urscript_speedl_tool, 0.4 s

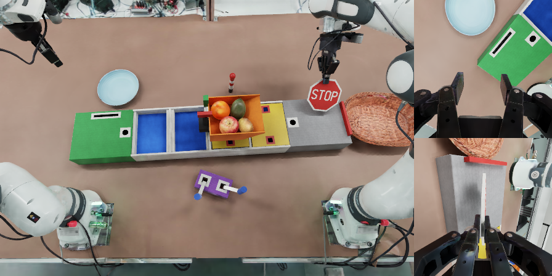R 448 842 546, 5 70 -71, 5 -71 -70, 6. L -507 645 513, 1 100 -1, 66 -1 -75, 50. Camera 1036, -2 94 34, 100 2 0

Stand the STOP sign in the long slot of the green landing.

speedl(in_tool([0.001, 0.003, -0.003, 0.01, 0.00, -0.01]), a=5) # right
rq_move(255) # right
speedl(in_tool([0.000, 0.000, 0.000, 0.00, 0.00, 0.00]), a=5) # left
rq_move(106) # left
